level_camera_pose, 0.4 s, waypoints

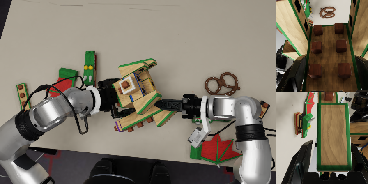R 62 689 182, -92 36 16, -39 -90 -18, 45. L -19 667 198, 77 59 25, -25 -7 96, 65. Camera 919, 0 95 30, 100 0 0
R515672295408536516461410482045 L495667299577559525475493596065

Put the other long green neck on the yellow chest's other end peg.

R523669300408534520462409482045 L495668299577559525471498596025
